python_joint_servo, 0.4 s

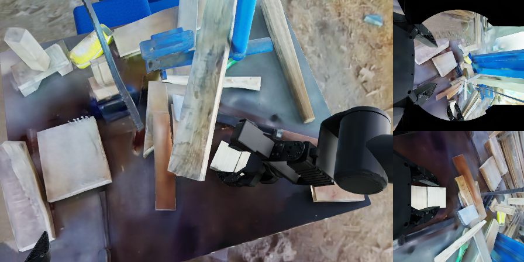R joints -70 -53 105 -114 -70 28 -11, 393 -60 17, 29 51 -81, 87 -50 0, 67. L joints 60 13 47 -159 31 45 -28, 266 330 188, 78 -23 -58, -28 -96 0, 108. Camera 166 35 817, 36 -3 -93, -10 -100 0
right.servo_j([-1.226, -0.920, 1.837, -1.988, -1.228, 0.493, -0.188])
right.gripper.move(0.067)
left.servo_j([1.040, 0.226, 0.825, -2.772, 0.540, 0.781, -0.496])
left.gripper.move(0.108)

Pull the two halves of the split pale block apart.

right.servo_j([-1.243, -0.943, 1.857, -1.995, -1.158, 0.487, -0.099])
right.gripper.move(0.048)
left.servo_j([1.057, 0.267, 0.783, -2.719, 0.500, 0.686, -0.550])
